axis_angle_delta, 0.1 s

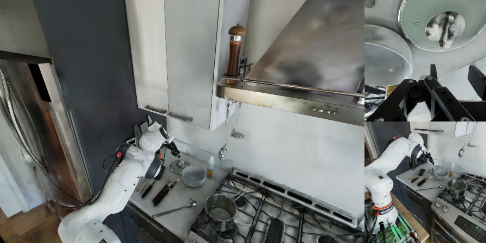R 773 295 136, 43 -36 -83, 67 74 3, 48. Camera -64 -490 988, 67 60 -44, 66 -75 0

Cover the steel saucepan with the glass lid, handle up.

position: -0.9 1.1 -0.1; rotation: -0.49 0.56 0.67 2.9; gripper: 4.8
